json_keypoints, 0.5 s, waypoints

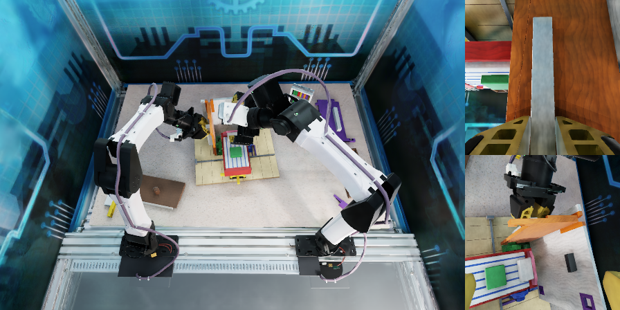R 309 4 323, 43 62 -66, 86 -8 50, 92. L 382 105 164, 7 -73 -68, 99 10 0, 16. Camera -152 -7 942, 48 2 -88, 0 -100 -2
{"right": {"points": [257.0, -70.2, 401.6, 260.9, 8.4, 295.2, 357.4, -0.6, 350.7]}, "left": {"points": [372.7, 192.7, 244.8, 399.6, 106.5, 163.6, 363.7, 102.9, 163.6]}}

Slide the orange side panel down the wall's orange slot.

{"right": {"points": [257.1, -70.2, 401.7, 260.7, 8.4, 295.0, 358.1, -0.8, 351.1]}, "left": {"points": [373.0, 192.0, 244.7, 407.1, 108.2, 161.9, 356.4, 102.9, 162.1]}}
